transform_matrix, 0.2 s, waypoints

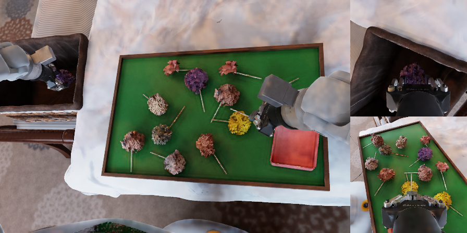R 394 -100 162, 11 51 -85, 97 -23 -2, 1. L 472 595 20, 20 17 -97, -76 -60 -26, 48. Camera 177 -186 914, 23 34 -91, 23 -93 -28
right matrix: 0.210 0.972 0.106 0.394 0.825 -0.234 0.513 -0.100 0.524 -0.020 -0.852 0.162; gripper: 0.001
left matrix: 0.624 -0.757 0.195 0.472 -0.781 -0.601 0.167 0.595 -0.009 -0.256 -0.967 0.020; gripper: 0.048

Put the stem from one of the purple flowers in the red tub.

right matrix: 0.218 0.970 0.110 0.380 0.826 -0.243 0.509 -0.147 0.520 -0.020 -0.854 0.155; gripper: 0.000
left matrix: 0.626 -0.740 0.247 0.477 -0.780 -0.593 0.200 0.598 -0.001 -0.318 -0.948 -0.033; gripper: 0.005
